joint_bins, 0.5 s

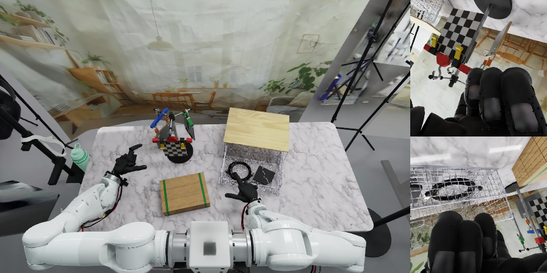R joints -92 -27 30 -121 -17 34 -39, 331 -129 141, 34 80 -49, -93 35 -8, 89, tips -39 -93 193, -18 -199 208, 11 -119 114, 15 -111 103, 21 -115 96. L joints 51 0 -9 -100 -6 -23 40, 440 325 269, 29 -86 -43, 96 25 16, 90, tips -76 97 199, -65 212 195, -11 118 119, -7 115 105, 2 117 92. Camera -119 -7 1290, 56 2 -83, -1 -100 -3

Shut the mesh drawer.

111 134 126 139 135 121 110 252 128 128 128 128 128 128 128 128 128 128 128 128 128 128 128 128 128 128 128 128 128 128 254 128 128 128 128 128 128 128 128 128 128 128 128 128 128 128
